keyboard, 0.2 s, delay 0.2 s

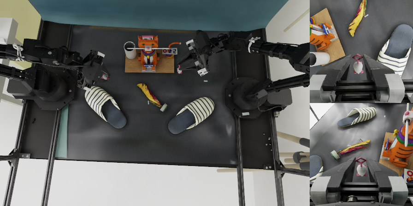R 117 776 351, -84 45 -29, -29 8 95, 20. L -189 757 290, 58 81 -3, -37 24 -90, 21. Camera 943, 1 97 23, 100 -1 0

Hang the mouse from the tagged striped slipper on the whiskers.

R> d1 r2 w19 i3 e4 j3 x11 L> d2 r3 w24 k2 q2 l5 x12
